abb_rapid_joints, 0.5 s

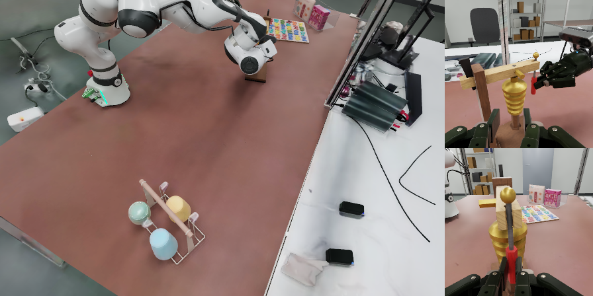R joints -14 47 48 -99 58 137 -123, 565 -35 202, -14 94 -31, 99 14 -1, 14. L joints -53 -1 -12 -141 108 131 -140, 386 68 279, 92 -21 -34, -23 -97 0, 36. Camera 848 -1136 859, -22 56 -80, 89 45 7
T_ROB_R: MoveAbsJ [-13.8,47.5,48.0,-99.4,58.1,136.6,-122.8], vmax, fine, tool0;
T_ROB_R: g_MoveTo 14.1;
T_ROB_L: MoveAbsJ [-53.3,-1.0,-12.2,-141.2,107.7,130.7,-140.1], vmax, fine, tool0;
T_ROB_L: g_MoveTo 35.8;

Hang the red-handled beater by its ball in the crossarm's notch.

T_ROB_R: MoveAbsJ [-13.1,48.2,48.3,-99.4,57.8,138.0,-123.0], vmax, fine, tool0;
T_ROB_R: g_MoveTo 0.1;
T_ROB_L: g_MoveTo 35.5;
